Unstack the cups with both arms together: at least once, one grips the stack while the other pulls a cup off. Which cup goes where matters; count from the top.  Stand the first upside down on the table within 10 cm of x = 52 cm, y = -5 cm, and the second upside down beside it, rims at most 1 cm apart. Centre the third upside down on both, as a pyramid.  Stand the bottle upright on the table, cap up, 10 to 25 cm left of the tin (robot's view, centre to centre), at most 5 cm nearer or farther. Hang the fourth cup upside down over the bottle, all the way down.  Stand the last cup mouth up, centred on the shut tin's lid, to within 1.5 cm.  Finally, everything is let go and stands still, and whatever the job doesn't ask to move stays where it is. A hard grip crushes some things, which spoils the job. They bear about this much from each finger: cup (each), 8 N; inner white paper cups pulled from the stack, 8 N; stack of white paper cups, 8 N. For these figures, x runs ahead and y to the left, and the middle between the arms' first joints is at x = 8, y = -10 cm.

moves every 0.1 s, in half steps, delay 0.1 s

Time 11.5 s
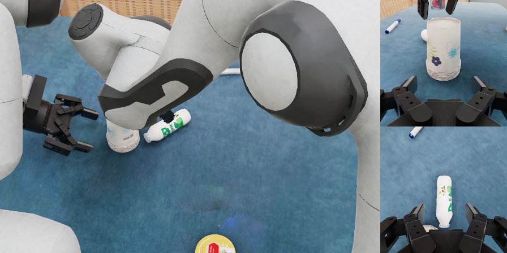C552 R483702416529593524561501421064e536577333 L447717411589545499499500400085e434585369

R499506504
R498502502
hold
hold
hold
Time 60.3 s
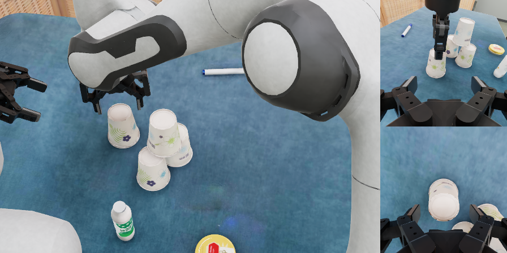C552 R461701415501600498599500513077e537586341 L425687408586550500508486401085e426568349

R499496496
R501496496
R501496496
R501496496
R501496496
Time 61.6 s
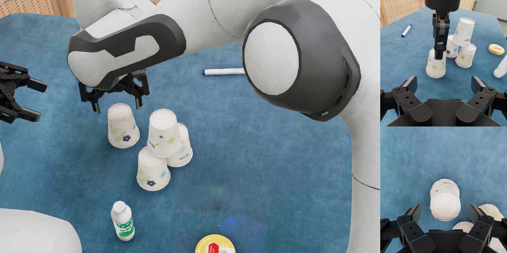C552 R460700415500600497599500514077e537586341 L425687408586550500508486401085e426568349

R504502497
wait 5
R498512500
R498524500
R496538503
R495550507
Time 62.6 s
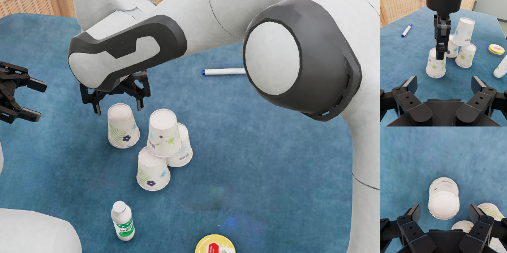C552 R461701413501600497599500515077e538586342 L425687408586550500508486401085e426568349

R494556511
R493558514
R493550514504500499478
R491540514504500499478
R491528514506500499482
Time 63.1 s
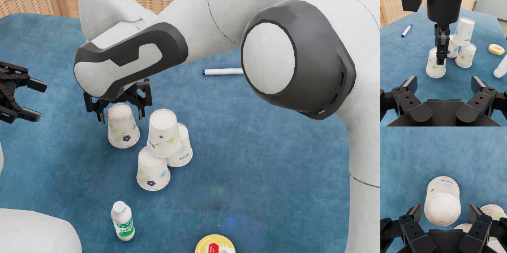C552 R462708413500600495599501514064e537588343 L425687408586550500508486401085e426568349

R491522516506500499491
R491518516505500497500
R493518516505500497500
R493528516505500497500
R491534516
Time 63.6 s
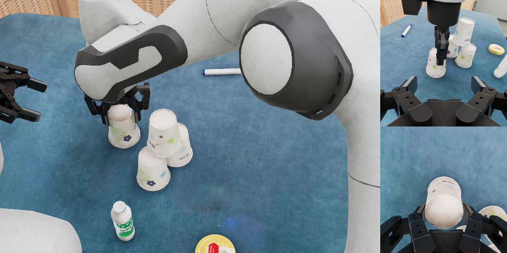C552 R461709413500600496599500515055e537589343 L425687408586550500508486401085e426568349

R490538512
R492540512
R493528514
R493522514
R493522514
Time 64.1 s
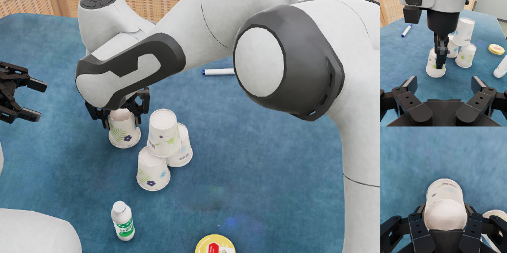C552 R461712413501600497599500515055e536590344 L425687408586550500508486401085e426568349

R492522512
R496504509
R499488504
R500464502
R502442498
R503410495
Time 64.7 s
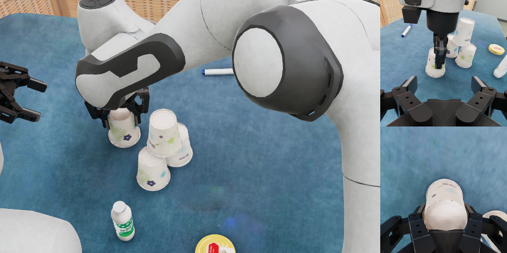C552 R461711414501600498599500515055e536589343 L425687408586550500508486401085e426568349

R506386491
R511366485
R514356481
R516354470496498503500
R516356458497496505500
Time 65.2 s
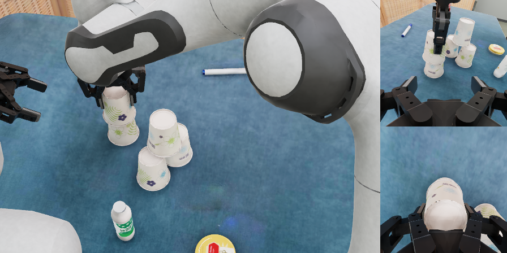C552 R460691416499600500599500513055e539581337 L425687408586550500508486401085e426568349

R523364422500494512500
R530372388506492517500
R539394349508490519500
R550414323509492516500
R558446304509494504500
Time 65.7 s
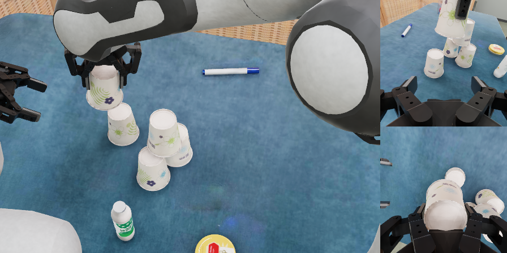C552 R457668401484599501597515517055e543567319 L425687408586550500508486401085e426568349

R565470299507498494500
R564496303505502483500
R562510312501504477500
R555524338499506476500
R548532356495508475500
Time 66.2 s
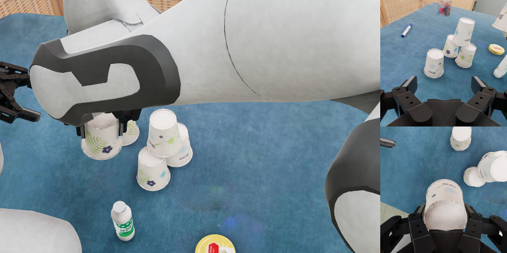C552 R462667367489599500598510519055e542556290 L425687408586550500508486401085e426568349

R539538390493510477500
R532544416494510481500
R524548448495508487500
R520550469496506491500
R518546486499504494500
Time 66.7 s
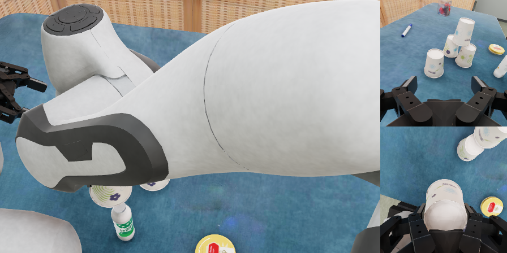C552 R466674353499600498599501515055e541556280 L425687408586550500508486401085e426568349

R511544494
R507538496
R505530497
R505522497
R505514497
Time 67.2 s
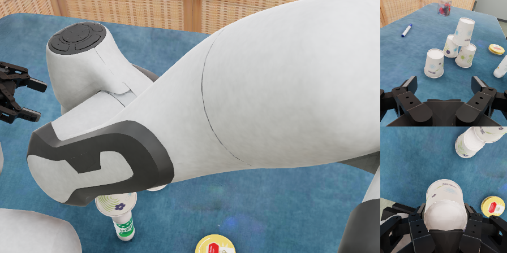C552 R466679352500600498599501515055e541556283 L425687408586550500508486401085e426568349

R505510497
R505508497
R505508497
R505508497
R505506497
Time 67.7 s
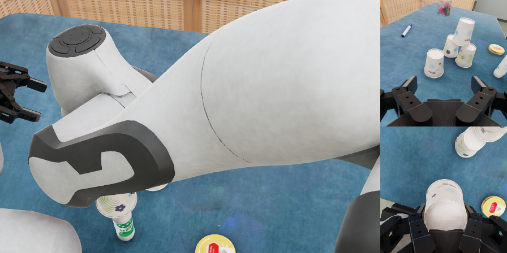C552 R466680352500600498599500514055e541556284 L425687408586550500508486401085e426568349

R504504499
hold
hold
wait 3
R499512496498498498500
R499524494
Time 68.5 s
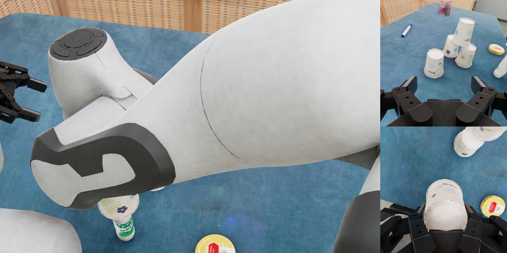C552 R467681352501600498599499514055e541556286 L425687408586550500508486401085e426568349

R497546495
R493562497
R494574499
R492580500494502501500
R491576498492502502500
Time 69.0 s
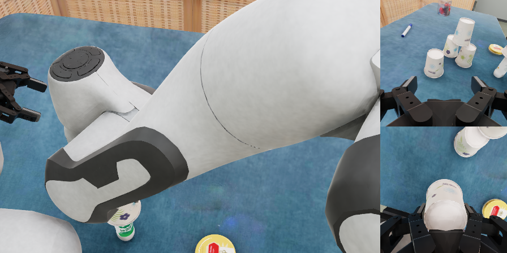C552 R467690352503600499599497515055e541557295 L425687408586550500508486401085e426568349

R494572499492502502500
R494560499493502504500
R494550501
R494536499
R496526501
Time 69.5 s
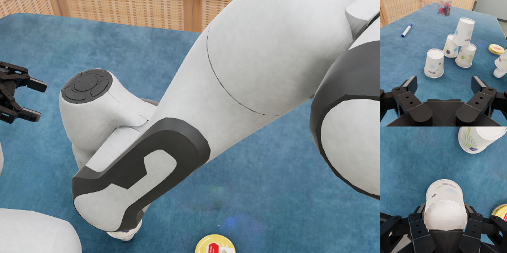C552 R467701351501600496599500515055e542561308 L425687408586550500508486401085e426568349

R496516503
R497510505
R497506507
R497504507
R499502506500500498522
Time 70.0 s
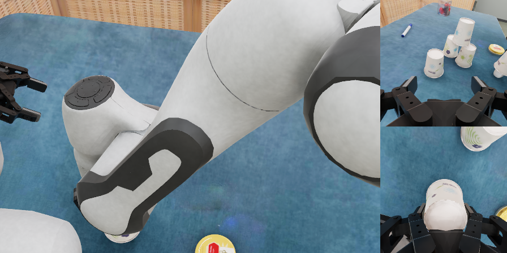C552 R466703351501600496599500515055e542562311 L425687408586550500508486401085e426568349

R499504506500500498522
R499502506500502498519
R499502504500502498510
R502492502
R505482497
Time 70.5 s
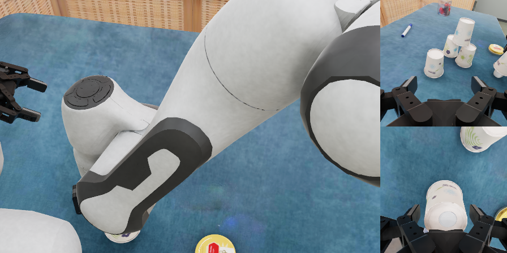C552 R466703351501600496599500514077e541562311 L425687408586550500508486401085e426568349

R511466496
R515448495
R520428498
R525414501
R528408515507496496500
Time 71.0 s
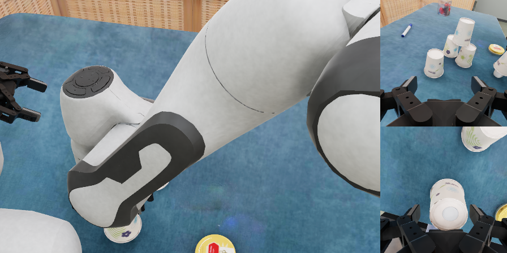C552 R465697352499600494599502512077e542560306 L425687408586550500508486401085e426568349

R528408527509496496500
R526406558514494497500
R523406583516494501500
R514412622517496503500
R509418647515496503500
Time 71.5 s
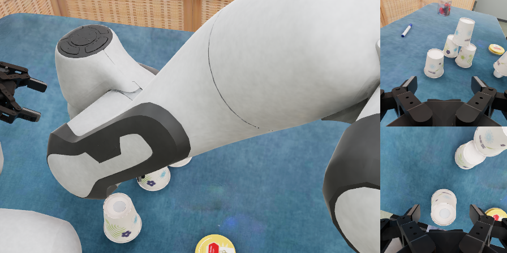C552 R466680364497600504599502514077e542557296 L425687408586550500508486401085e426568349

R502444669509496502500
R492470681
R475514681490496500500
R463550679479498498500
R454586656473500497500
